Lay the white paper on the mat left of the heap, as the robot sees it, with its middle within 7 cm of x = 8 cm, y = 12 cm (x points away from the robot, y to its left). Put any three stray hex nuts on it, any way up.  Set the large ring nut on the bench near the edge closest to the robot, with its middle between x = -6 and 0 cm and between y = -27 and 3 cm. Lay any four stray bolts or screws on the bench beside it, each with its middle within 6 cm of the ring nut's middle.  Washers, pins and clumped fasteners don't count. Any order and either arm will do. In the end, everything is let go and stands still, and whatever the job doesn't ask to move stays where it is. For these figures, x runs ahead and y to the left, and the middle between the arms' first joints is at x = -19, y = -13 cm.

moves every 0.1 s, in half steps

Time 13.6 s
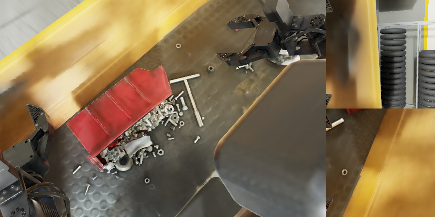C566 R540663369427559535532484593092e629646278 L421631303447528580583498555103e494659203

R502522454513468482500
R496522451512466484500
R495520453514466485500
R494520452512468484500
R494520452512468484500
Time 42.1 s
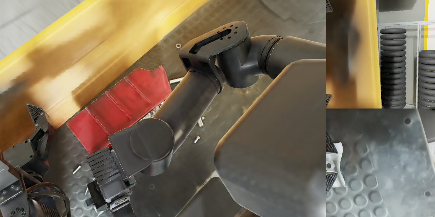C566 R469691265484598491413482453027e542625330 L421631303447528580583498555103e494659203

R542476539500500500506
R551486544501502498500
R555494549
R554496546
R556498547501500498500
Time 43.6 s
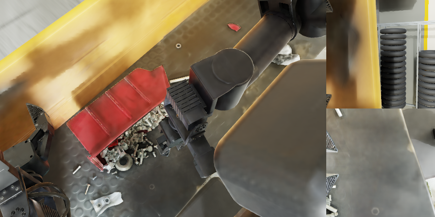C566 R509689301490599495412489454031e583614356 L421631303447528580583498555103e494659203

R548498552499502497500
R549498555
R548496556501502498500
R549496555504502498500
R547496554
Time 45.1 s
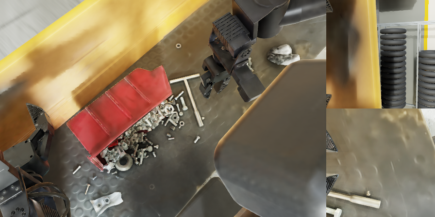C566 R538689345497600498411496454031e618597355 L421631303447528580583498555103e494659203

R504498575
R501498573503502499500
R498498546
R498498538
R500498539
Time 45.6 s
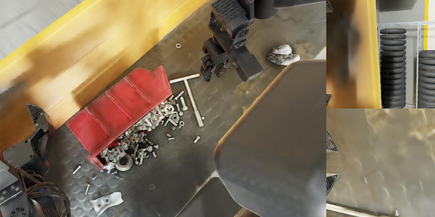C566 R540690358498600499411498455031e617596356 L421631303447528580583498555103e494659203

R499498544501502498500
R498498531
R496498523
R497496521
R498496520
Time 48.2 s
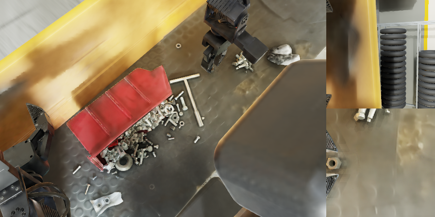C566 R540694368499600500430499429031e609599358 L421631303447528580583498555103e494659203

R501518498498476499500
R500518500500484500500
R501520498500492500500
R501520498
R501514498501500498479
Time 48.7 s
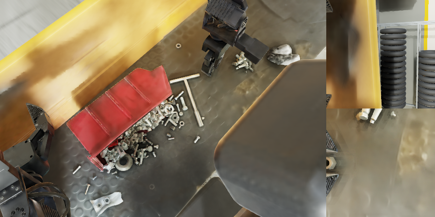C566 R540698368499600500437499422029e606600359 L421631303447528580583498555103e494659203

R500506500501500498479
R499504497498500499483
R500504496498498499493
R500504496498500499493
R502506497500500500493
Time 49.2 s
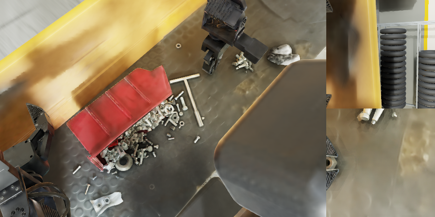C566 R540698368500600500437500422017e606600359 L421631303447528580583498555103e494659203

R502492497
R502478497
R501458498
R501448503
R500466504
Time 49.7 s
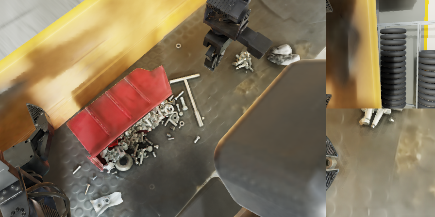C566 R541690367500600499437499422017e607598359 L421631303447528580583498555103e494659203

R500488504
hold
hold
R499498478
R496498456499504502490
R496502437497504501490
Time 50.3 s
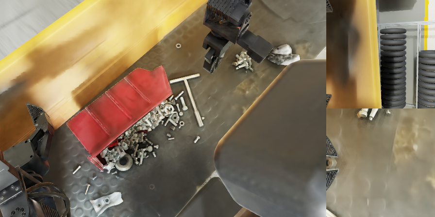C566 R539689362499600500436499424017e609597359 L421631303447528580583498555103e494659203

R499504432498504499504
R496502428497504501500
R498502429497506501500
R497502431497506501490
R495502427497504501490
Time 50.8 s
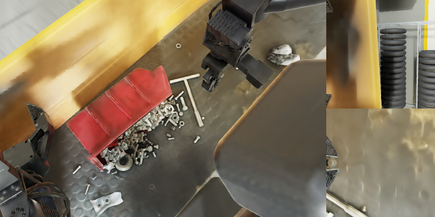C566 R537689346498600499431498427017e612599357 L421631303447528580583498555103e494659203

R492502428497504501504
R489502428497504501500
R482502429497504501490
R476502430497504501490
R473502433497504501490e473536498
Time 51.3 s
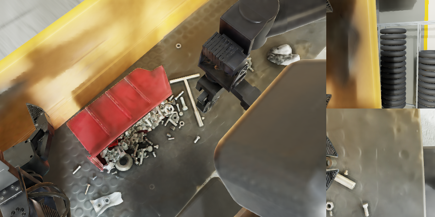C566 R533689329497600498427496431017e609603357 L421631303447528580583498555103e494659203

R469502435497504501490e469542498
R461500437497504501490
R459500440497504501490
R455500443499504502490
R456500446499504502490
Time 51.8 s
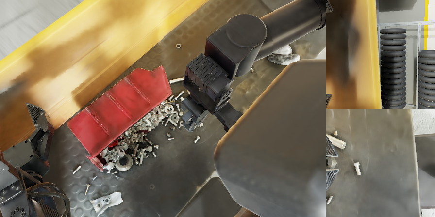C566 R522689315496600497424495435017e599612356 L421631303447528580583498555103e494659203

R454500445497504501490
R455502447497506501490
R452502448499506502490
R455502447499504502490
R455502447497504501490
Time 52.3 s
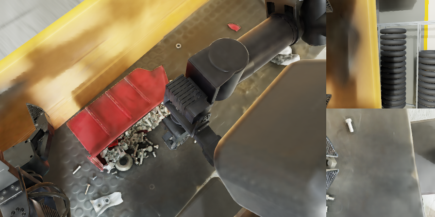C566 R510689302494600496420493440017e584620353 L421631303447528580583498555103e494659203

R453502449497506501490
R453502449
R453502449499504502490e431506482
R452502451499506502490e430500484
R450502454500506500490
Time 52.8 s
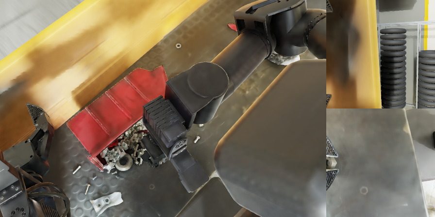C566 R498689290493600495417491445017e568623348 L421631303447528580583498555103e494659203

R451502453500504500490
R449500453499504502490
R450502454499506502490e436494471
R449502456500506500490e433488472
R448500458502504501490
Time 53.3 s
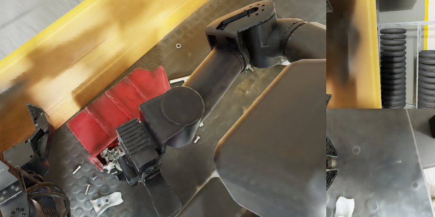C566 R486689278492600495415490449017e553624341 L421631303447528580583498555103e494659203

R447500457499506502490
R452504460
R458506466500504500490e456490469
R465506472500506500490e461488475
R475512483
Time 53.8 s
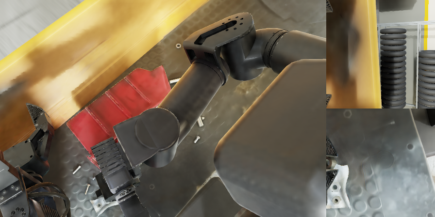C566 R475690270491599495412489453017e542623333 L421631303447528580583498555103e494659203

R484516488
R490518489
R492514490
R493512491
R496508495
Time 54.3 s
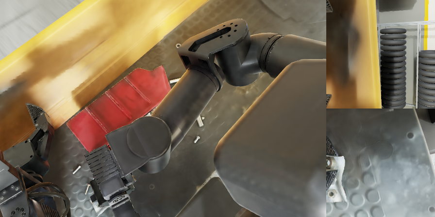C566 R472693268491599495412490453017e540624330 L421631303447528580583498555103e494659203

R499510497
R501512498
R501514498
R501512498
R500508500500500500514
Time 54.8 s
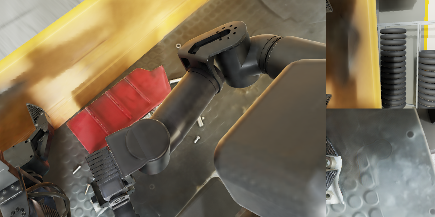C566 R472695267491599495412490453018e540625329 L421631303447528580583498555103e494659203

R498504499499500502509
R500502500500500500507
Re496492502
hold
hold
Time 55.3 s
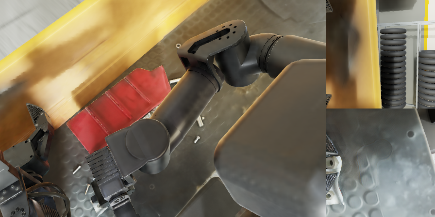C566 R472696268491599495412490453025e540624330 L421631303447528580583498555103e494659203

hold
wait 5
R500484500
R502470501
R500462519502504501533
R502464536505506499533
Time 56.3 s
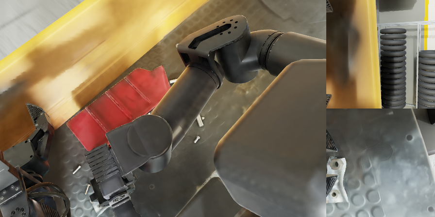C566 R473691269492600496412491454041e540622331 L421631303447528580583498555103e494659203

R504474551507508497525
R506482557508510498509
R504492540505508499500e501474522
R504494533505506499500e499472518
R505494538507506497500
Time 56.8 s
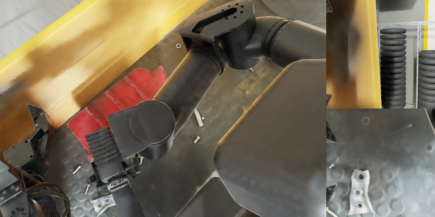C566 R474687279494600501409495459057e540617336 L421631303447528580583498555103e494659203

R505496538507506497500
R504496528504504498500
R503496523503504499500
R504498521e497476512
R501498517503502499500e496472511
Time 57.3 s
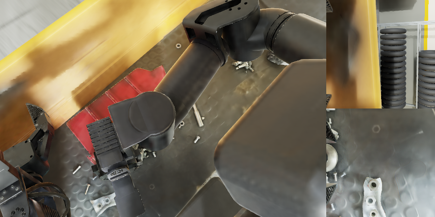C566 R476687285496600504407497462057e541614339 L421631303447528580583498555103e494659203

R501496522
R502498515504502498500
R504498516
R502500515501504498500
R500500512
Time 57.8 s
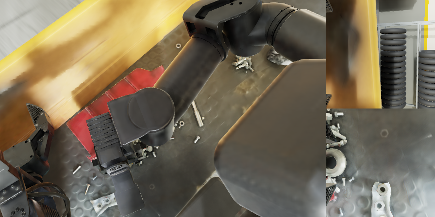C566 R476686288497600506407499464057e541611340 L421631303447528580583498555103e494659203

R500500504e495486504
Re495486504
R500498504
hold
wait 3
R499518502
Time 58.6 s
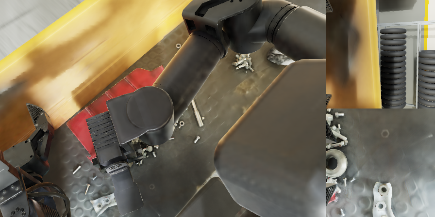C566 R476686289497600506407499464057e541610340 L421631303447528580583498555103e494659203

R498536503
R502548504501498498500
R502550501
R501540503
R501530503
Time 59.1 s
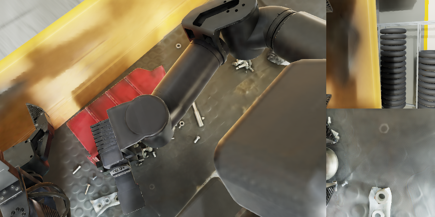C566 R476696289497600506407500463057e541613339 L421631303447528580583498555103e494659203

R500514500502500501460
R500506500502500501460
R504506500501502498460
R506506501499502497460
R506506501499500497460
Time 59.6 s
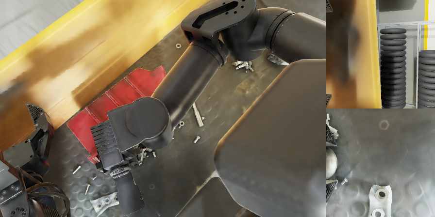C566 R475697289496600507407499464048e541614339 L421631303447528580583498555103e494659203

R506506501499500497460
R509492496
R513476489
R515460474
R516452465
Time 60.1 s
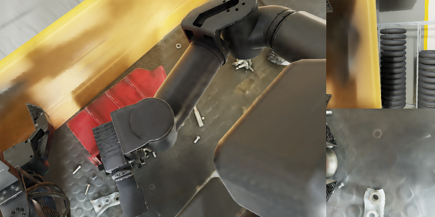C566 R479692286498600507407501464048e541613339 L421631303447528580583498555103e494659203

R508470475
R499488490
R497498501
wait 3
R521498501
R541498501500496500490
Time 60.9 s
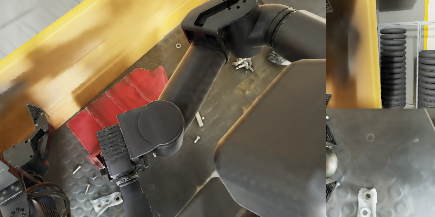C566 R482689284497600506407499463048e542612340 L421631303447528580583498555103e494659203

R561504504499494497490
R567504505497494498490
R570504504497494498490
R571504502497494498490
R570504500498494496490
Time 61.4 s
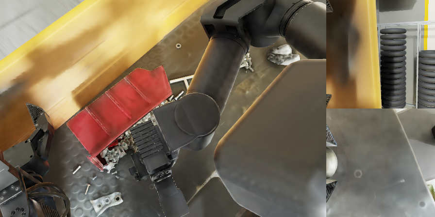C566 R498689284497600504409499458048e551612347 L421631303447528580583498555103e494659203

R571506502499494497490e532488524
R571506502498494499490e534486525
R571502505497494498490
R570504504498496496490
R568508503499496497490
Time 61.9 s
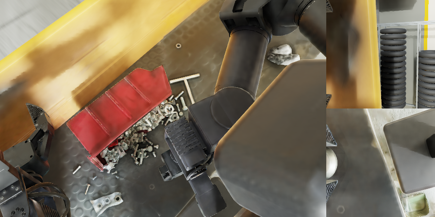C566 R514690285498600502411499454048e560610352 L421631303447528580583498555103e494659203

R564512501498494499490
R556514503497494498490
R546514504
R528518503
R521522501
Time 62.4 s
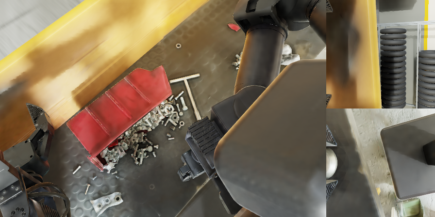C566 R524693285498600501413499451048e567610355 L421631303447528580583498555103e494659203

R516524500
R512520503
R511516502
R506512501
R506512501
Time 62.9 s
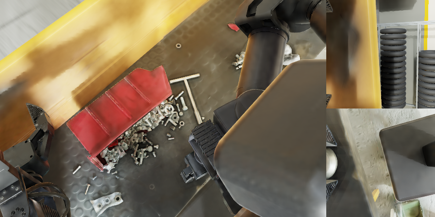C566 R526696285498600500413499451048e568612355 L421631303447528580583498555103e494659203

R503514502
R503516502
R502514501
R503510499501500498514
R503506499501498498514
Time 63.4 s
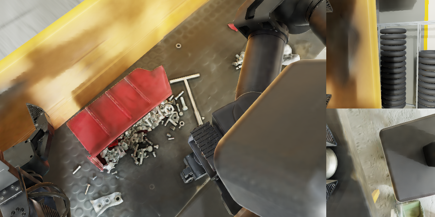C566 R526698285499600501413499451052e568613354 L421631303447528580583498555103e494659203

R504504500498498499512
R503502502498500499505
R502502504
hold
hold
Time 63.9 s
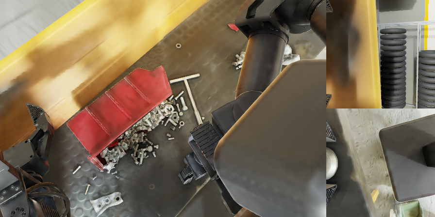C566 R526699285499600500413499451060e569612355 L421631303447528580583498555103e494659203

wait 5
R500486500
R500470500
R497458517502492501481
R496458535502484501481
R493470559502476501485
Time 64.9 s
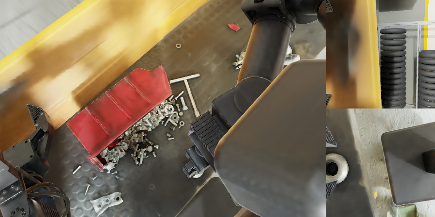C566 R527692289500600500418500443045e572606358 L421631303447528580583498555103e494659203

R490480568501472503494
R490490552502486501500
R491494546502488501500
R496498542502480501500
R495498548503484502500
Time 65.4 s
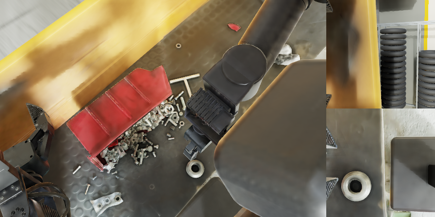C566 R526690301500600500429500429042e580596361 L421631303447528580583498555103e494659203

R497500533502488501500
R498500527501492498500
R500500523501492498500
R498500522502492501500e513498501
R499500518500494500500e512500500
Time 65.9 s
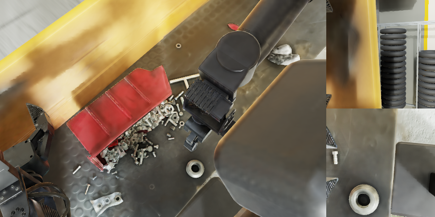C566 R526690307500600500436500423042e582593362 L421631303447528580583498555103e494659203

R498500515500496500500
R496498514500496500500
R496498514502494501500
R496500514
R499500509
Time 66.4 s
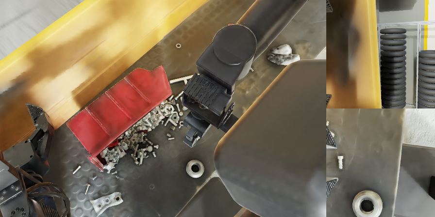C566 R526690309500600500439500421042e583592362 L421631303447528580583498555103e494659203

R501500505
hold
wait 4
R504514498500494500495
R507528492500490500495
R509536493498492499500
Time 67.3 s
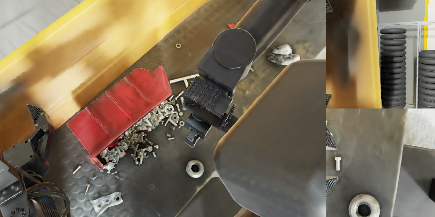C566 R526693309499600500442500418038e583593362 L421631303447528580583498555103e494659203

R509536493498494499500
R504530498
R502522497
R500512500500500500476
R500506500500500500476
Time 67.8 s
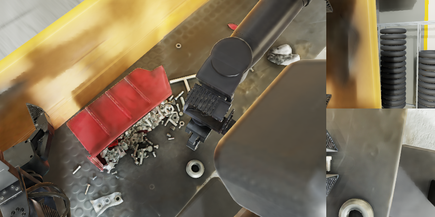C566 R527698309499600500444500417027e582595362 L421631303447528580583498555103e494659203

R500504500498502499481
R503502499498502499491e498508499
R503500499501500498493
R503500499500500500493
R499500497500500500493
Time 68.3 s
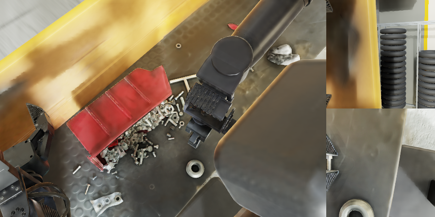C566 R527698309500600500444500417021e582595362 L421631303447528580583498555103e494659203

R500486500
R499474497
R496456500
R497448501
R495466501
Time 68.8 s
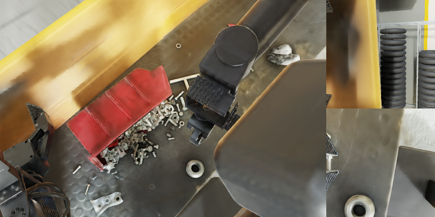C566 R528690309500600500444500417021e584592362 L421631303447528580583498555103e494659203

R495488501
hold
hold
R495498488498514499490
R490498478498526499490
R489500468497530501490
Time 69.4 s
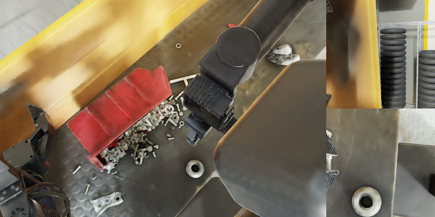C566 R526689307500600500433500425021e583594362 L421631303447528580583498555103e494659203

R490502466497530501490
R492504467498530499490
R492506467498530499490
R493512468498530499490
R493516468498530499490
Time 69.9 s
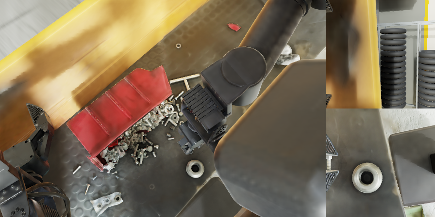C566 R523691301500600500415500448021e579601361 L421631303447528580583498555103e494659203

R495520476498516499490e490540489
R499520486e498528492
R500520493
R498516496
R499512497
